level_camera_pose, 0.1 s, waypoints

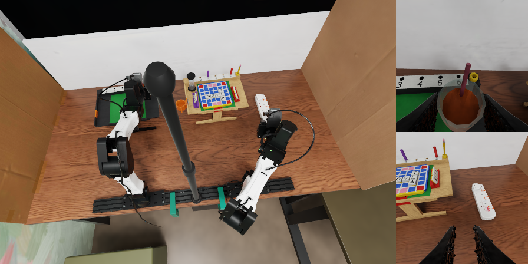R 283 761 471, 1 41 91, 100 -1 -1, 19. L -302 760 683, -7 36 93, 100 0 8, 43. Camera 1011, -2 88 48, 100 2 0
R571690368501541591600499499019 L424690421493536593600500508043

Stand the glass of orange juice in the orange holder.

R571690368502542591600499499019 L444689414507534594600499493030
